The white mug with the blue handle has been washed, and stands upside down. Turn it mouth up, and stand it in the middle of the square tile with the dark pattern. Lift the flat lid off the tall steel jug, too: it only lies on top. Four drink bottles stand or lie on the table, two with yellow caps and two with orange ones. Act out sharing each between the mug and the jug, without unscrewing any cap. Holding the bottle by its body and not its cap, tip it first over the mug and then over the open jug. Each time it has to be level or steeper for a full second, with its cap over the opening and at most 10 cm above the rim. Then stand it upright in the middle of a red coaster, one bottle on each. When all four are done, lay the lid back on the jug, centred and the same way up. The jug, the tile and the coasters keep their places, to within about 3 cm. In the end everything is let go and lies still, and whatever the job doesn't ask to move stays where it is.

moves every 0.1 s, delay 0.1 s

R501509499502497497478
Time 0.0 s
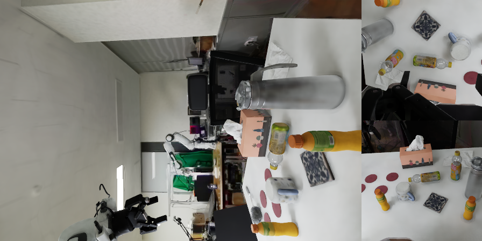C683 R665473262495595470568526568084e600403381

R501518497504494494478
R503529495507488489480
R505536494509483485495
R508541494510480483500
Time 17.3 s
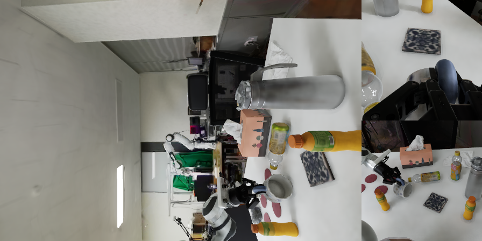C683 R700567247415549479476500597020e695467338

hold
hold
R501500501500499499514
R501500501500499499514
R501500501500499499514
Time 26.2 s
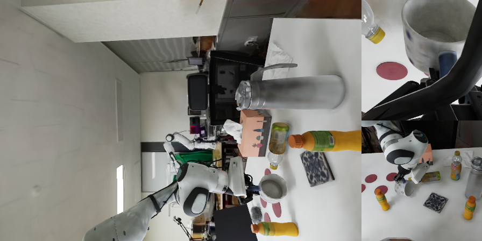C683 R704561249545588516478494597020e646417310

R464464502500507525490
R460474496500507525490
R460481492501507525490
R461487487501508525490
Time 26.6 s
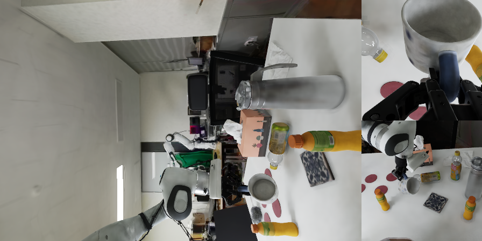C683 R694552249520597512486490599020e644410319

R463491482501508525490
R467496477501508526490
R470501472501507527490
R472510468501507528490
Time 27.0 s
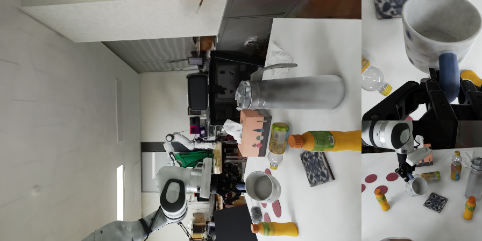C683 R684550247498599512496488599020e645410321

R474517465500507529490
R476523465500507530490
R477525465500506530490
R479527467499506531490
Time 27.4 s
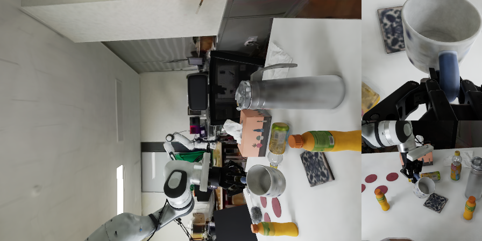C683 R675554240471595514508488599020e655418316

R480528468499506531490
R482529471499506532490
R483529472499506532490
R485531474498505532490
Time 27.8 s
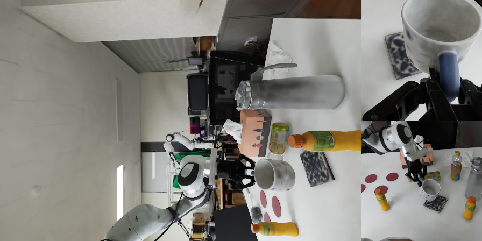C683 R669563235447583517518491598020e666433309

R486532476498504530490
R490524480498503523490
R491521483499501517490
R492515486499501513490
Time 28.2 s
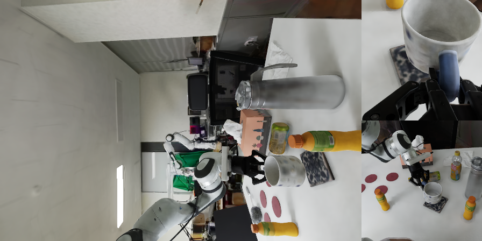C683 R667572232431570519524496597020e674451304

R492510489500501511490
R492504491500501508490
R492504492500500507490
R491504493501500505490
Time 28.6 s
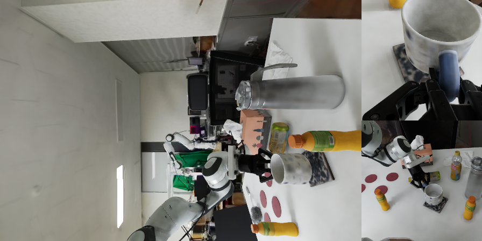C683 R667579230426565519524499597020e677461302

R491504494501501505490
R490505494501501505490
R491506495501501505490
R491507496501501504490
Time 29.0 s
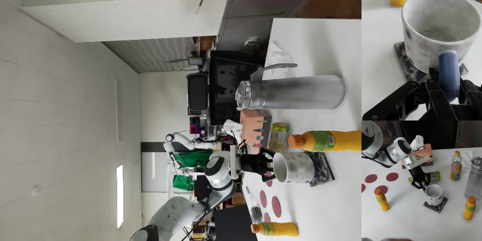C683 R667581229426564518524500597020e677463302

R492506497501501504490
R493503497501501504490
R494501497501501503490
R494500497502501503490
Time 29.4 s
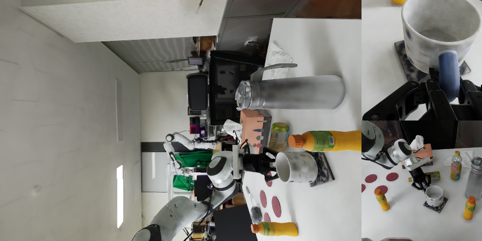C683 R666583229425564518524501597020e677465301

R493499497502501503490
R493499498502501503490
R494499498502501503490
R496500498
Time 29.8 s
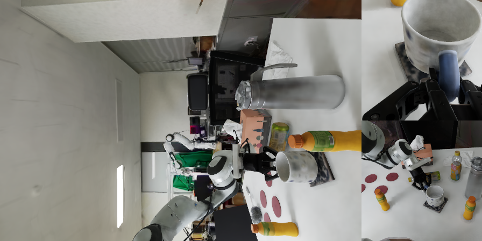C683 R665583228424563519525500597020e677466300

hold
hold
hold
R501499502
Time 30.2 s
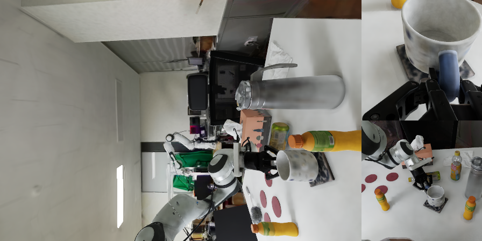C683 R664583227423561520525500597020e676468299

R500498502
R500498501
R499498501
R499498501
R499498501
R499498501
R499498501
R499498501
R500498501
R499498501
R499499501
R499499501
R500499501
R500499501
R500501500
R500504500
R500506499
R501509498
R501510498
R501511497
R501511497499500500540
R501511497499500500540
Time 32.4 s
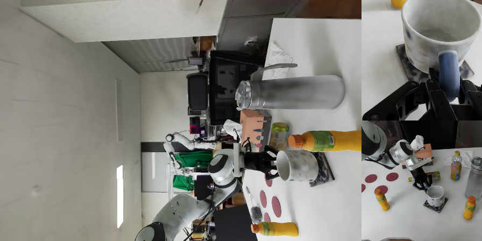C683 R664583228423561520525499597020e676468299

R501511497499500500540
R502511498499500499531
R502511498499500499520
R502511498499500499508
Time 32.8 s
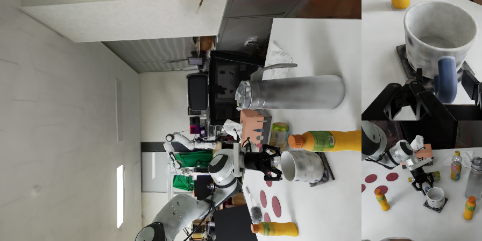C683 R664583228423561520525500597058e676469299

R502511497
R503510497
R504508497
R504505497
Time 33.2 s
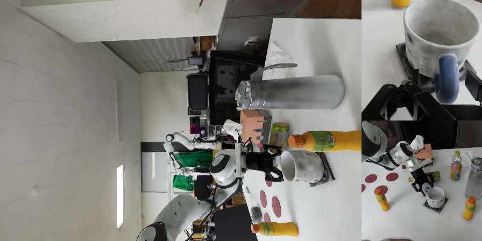C683 R664585228423560519524500597062e676470299

R503502498
hold
hold
R508492500501502499500
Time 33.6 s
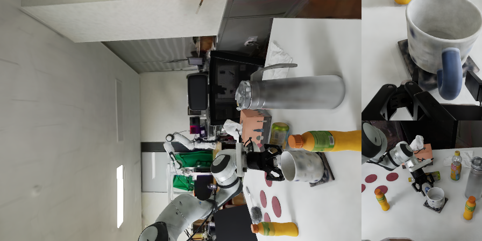C683 R665586227423561518524501597062e676471299

R516484499501503499500
R523466499501506498500
R526451500501510497500
R518436500501514495500
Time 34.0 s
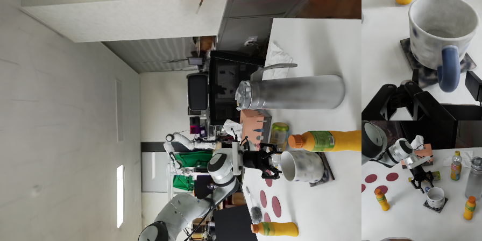C683 R668583225424562519525501597062e675471298

R508425501501516493500
R492421499501518491492
R480420499500520490492
R469426497499521489493
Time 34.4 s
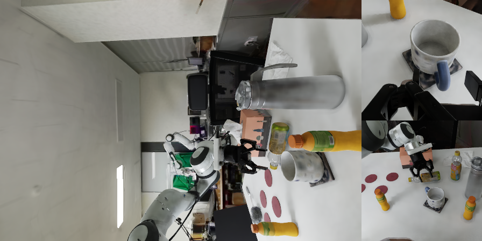C683 R671562221431567528539501592057e671462296

R462432497498521488500
R459440495497521487500
R458446493496521486500
R459453489494521485500
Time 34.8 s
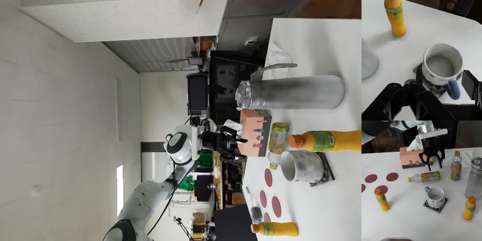C683 R660543214446576537557500582054e661448293

R461458486492521485500
R466466484490519486500
R470472484489518487500
R479480490491514489500
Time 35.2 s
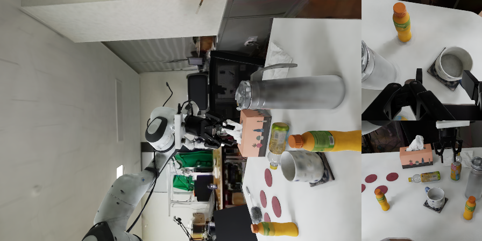C683 R646530205465585539572498569054e650439291

R481483490490514490500
R480483487488515490500
R486487492490512491500
R483486491489513491500
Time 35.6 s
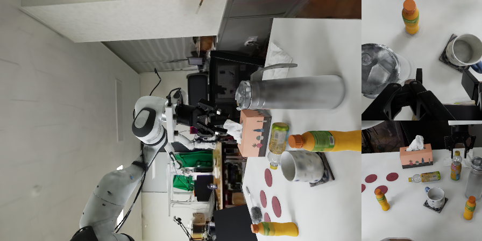C683 R639526198477592533580499560054e644434291

R481486489487515490500
R478486486484517490500
R477487488484517490500
R484489496488514492500
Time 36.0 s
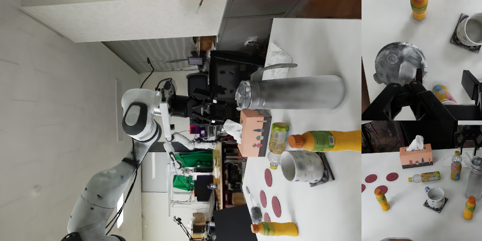C683 R630523189489597519589501546054e638429293

R489492500490512493500
R493494502491510494500
R494495502492509495500
R495496504494508496500
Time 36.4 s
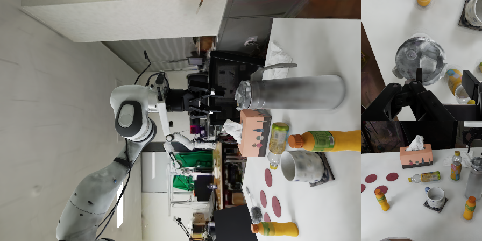C683 R625521185495600508594502535054e635425295

R496495506495506496500
R496495506496504496500
R496495506497504496500
R496495506497504497500
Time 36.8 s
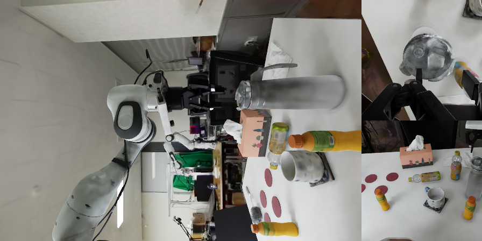C683 R622521183497600503596502529054e634423296

R496495505497504497500
R499496506498502497500
R501496508499501497500
R503496509500501497500
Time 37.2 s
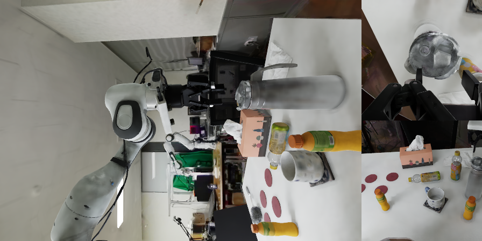C683 R620521182497600501596502526054e633423296

R503496510
R504496510
R503496509
R503496507
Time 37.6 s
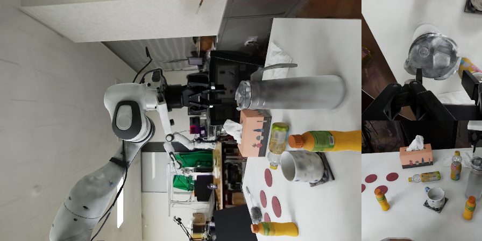C683 R620520182499600501597501525054e633422297

R503498505
R503500502
hold
R500502499
